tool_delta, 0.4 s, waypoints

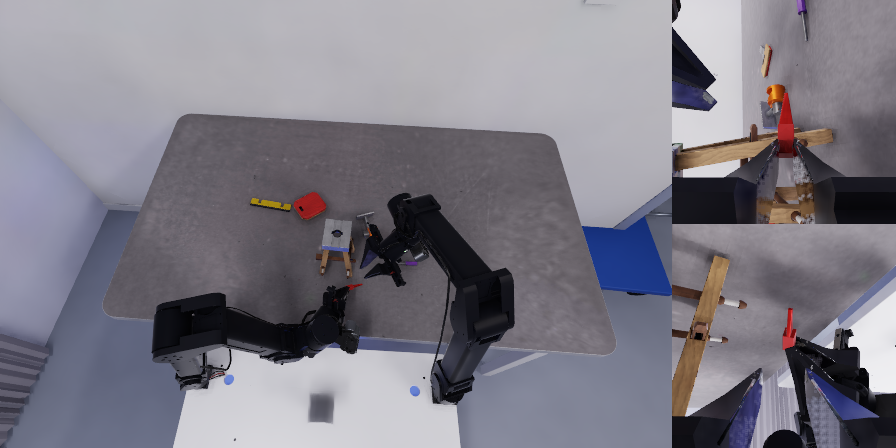R 76 842 355, -58 77 -26, 33 -7 -94, 27. L 26 893 320, 50 33 80, -5 94 -35, 9. Camera 973, 0 86 50, 100 0 0

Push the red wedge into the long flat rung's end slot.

R500500500500500500499 L508478508513501512491
